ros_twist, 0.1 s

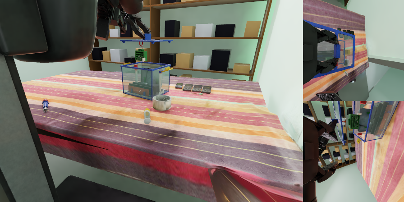R 404 38 349, 81 42 -42, -35 91 23, 84. L 527 -102 321, -19 -67 -72, -96 28 0, 56. Camera -361 -415 321, 88 28 -38, 31 -95 0

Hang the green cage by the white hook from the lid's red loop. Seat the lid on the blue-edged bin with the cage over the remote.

right_twist: {linear: {x: 0.000, y: 0.000, z: 0.000}, angular: {x: 0.00, y: 0.00, z: 0.00}}
right_gripper: {position: 0.084}
left_twist: {linear: {x: 0.000, y: -0.006, z: -0.235}, angular: {x: -0.05, y: -0.03, z: -0.01}}
left_gripper: {position: 0.015}
